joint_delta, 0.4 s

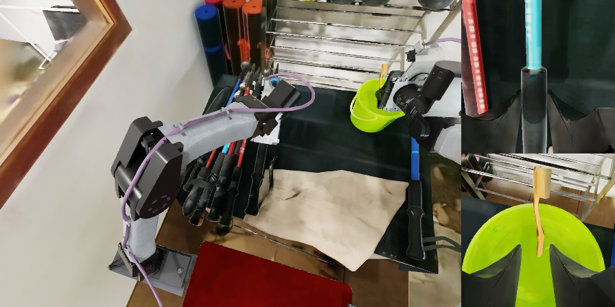R joints 6 121 84 14 -6 -2, 592 -228 114, 90 20 -39, 22 -98 0, 30. L joints -33 124 95 -36 -19 -30, 427 82 36, 50 6 -86, 4 -100 -4, 28. Camera 84 22 644, 39 22 -89, 26 -96 -13

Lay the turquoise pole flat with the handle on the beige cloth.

R488320372468490494501 L418561641447485469472
